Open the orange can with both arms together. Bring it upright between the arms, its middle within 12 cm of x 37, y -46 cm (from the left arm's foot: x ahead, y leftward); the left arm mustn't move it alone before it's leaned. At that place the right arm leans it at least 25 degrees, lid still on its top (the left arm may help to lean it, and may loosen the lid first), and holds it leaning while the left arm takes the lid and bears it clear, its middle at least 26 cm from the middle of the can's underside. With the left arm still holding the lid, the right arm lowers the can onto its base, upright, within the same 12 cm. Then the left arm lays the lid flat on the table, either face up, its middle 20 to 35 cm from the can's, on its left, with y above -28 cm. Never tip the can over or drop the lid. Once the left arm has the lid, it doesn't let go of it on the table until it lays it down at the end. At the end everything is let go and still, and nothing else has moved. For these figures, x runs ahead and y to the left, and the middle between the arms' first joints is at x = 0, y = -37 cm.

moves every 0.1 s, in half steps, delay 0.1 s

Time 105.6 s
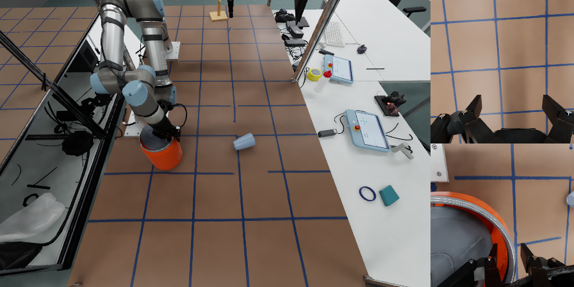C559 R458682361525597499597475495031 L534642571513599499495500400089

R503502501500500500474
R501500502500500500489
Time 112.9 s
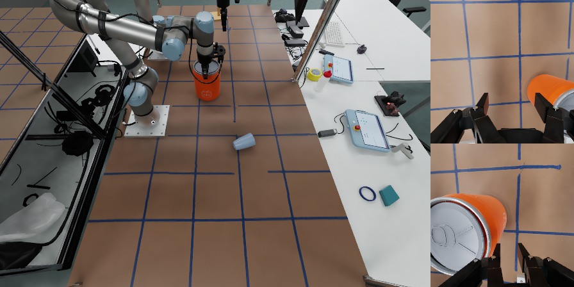C559 R492668461497599517501517401027 L522647542509599492496492400070

R508550472616504495490 L409544288484498509487
R508564498616506495483 L407544288484496509485
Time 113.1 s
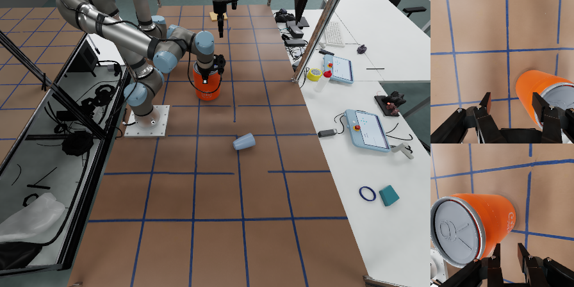C559 R492671456496589545501545411027 L515650527507599489497489401063

R508574512616506495483 L409542288484496509486
R507580523614506496482 L410540290486496509485
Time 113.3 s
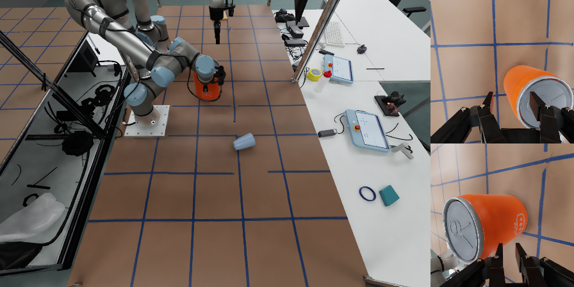C559 R492675456496575566500566425019 L510653514505599485498485401056

R506582525613506499485 L410540292486498509486
R505574540596506498487 L418536308488498508487
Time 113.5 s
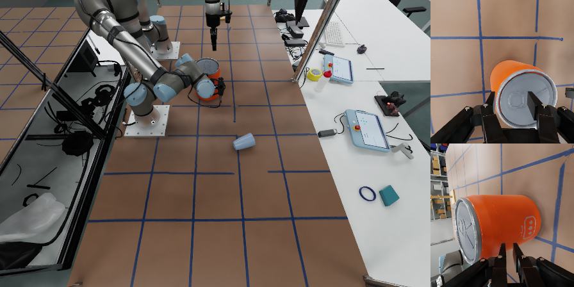C559 R493681457497557582500582443011 L505656501504598482499482402049

R502568552578504500490 L426534326488498508489
R501550554552504500495 L442526363489498506493
